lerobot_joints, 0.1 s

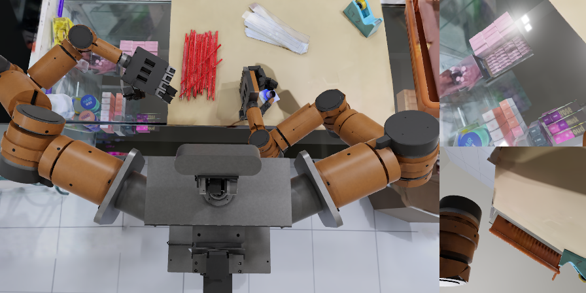R joints 148 -100 -12 85 -3 -108 -146, 351 -204 27, 8 -91 -40, -99 -1 -17, 28, tips -97 -78 145, -96 -114 149, -63 -118 143, -38 -90 41, -19 -109 35. L joints -116 -39 -66 98 -124 -70 -93, 317 256 91, 8 26 -96, 25 -94 -24, 70, tips -94 70 152, -115 139 151, -92 160 150, -37 90 43, -19 109 34. Camera -146 -6 1270, 22 1 -98, 1 -100 0
{"right_j1.pos": 147.8, "right_j2.pos": -99.7, "right_j3.pos": -12.1, "right_j4.pos": 85.2, "right_j5.pos": -3.2, "right_j6.pos": -107.9, "right_j7.pos": -146.5, "right_grip.pos": 18, "right_thumb_x.pos": -97.1, "right_thumb_y.pos": -77.6, "right_thumb_z.pos": 145.3, "right_index_x.pos": -95.8, "right_index_y.pos": -114.1, "right_index_z.pos": 148.7, "right_middle_x.pos": -62.9, "right_middle_y.pos": -118.4, "right_middle_z.pos": 142.7, "right_ring_x.pos": -37.7, "right_ring_y.pos": -90.1, "right_ring_z.pos": 40.9, "right_little_x.pos": -18.9, "right_little_y.pos": -109.0, "right_little_z.pos": 34.6, "left_j1.pos": -116.1, "left_j2.pos": -38.6, "left_j3.pos": -65.6, "left_j4.pos": 97.8, "left_j5.pos": -124.2, "left_j6.pos": -69.8, "left_j7.pos": -93.2, "left_grip.pos": 47, "left_thumb_x.pos": -93.9, "left_thumb_y.pos": 69.7, "left_thumb_z.pos": 152.4, "left_index_x.pos": -115.0, "left_index_y.pos": 139.1, "left_index_z.pos": 151.4, "left_middle_x.pos": -91.9, "left_middle_y.pos": 159.6, "left_middle_z.pos": 149.6, "left_ring_x.pos": -36.6, "left_ring_y.pos": 90.1, "left_ring_z.pos": 42.8, "left_little_x.pos": -18.8, "left_little_y.pos": 109.1, "left_little_z.pos": 33.7}

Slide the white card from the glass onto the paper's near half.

{"right_j1.pos": 147.9, "right_j2.pos": -100.0, "right_j3.pos": -11.8, "right_j4.pos": 84.9, "right_j5.pos": -2.9, "right_j6.pos": -108.3, "right_j7.pos": -146.5, "right_grip.pos": 31, "right_thumb_x.pos": -97.0, "right_thumb_y.pos": -76.1, "right_thumb_z.pos": 146.8, "right_index_x.pos": -102.6, "right_index_y.pos": -123.8, "right_index_z.pos": 152.9, "right_middle_x.pos": -73.5, "right_middle_y.pos": -134.6, "right_middle_z.pos": 149.0, "right_ring_x.pos": -38.0, "right_ring_y.pos": -90.3, "right_ring_z.pos": 40.3, "right_little_x.pos": -19.1, "right_little_y.pos": -109.3, "right_little_z.pos": 34.6, "left_j1.pos": -116.1, "left_j2.pos": -38.6, "left_j3.pos": -65.6, "left_j4.pos": 97.8, "left_j5.pos": -124.2, "left_j6.pos": -69.8, "left_j7.pos": -93.2, "left_grip.pos": 46, "left_thumb_x.pos": -93.8, "left_thumb_y.pos": 69.8, "left_thumb_z.pos": 152.3, "left_index_x.pos": -115.1, "left_index_y.pos": 139.0, "left_index_z.pos": 150.7, "left_middle_x.pos": -91.8, "left_middle_y.pos": 159.2, "left_middle_z.pos": 149.1, "left_ring_x.pos": -36.7, "left_ring_y.pos": 90.4, "left_ring_z.pos": 43.1, "left_little_x.pos": -18.8, "left_little_y.pos": 109.3, "left_little_z.pos": 34.2}
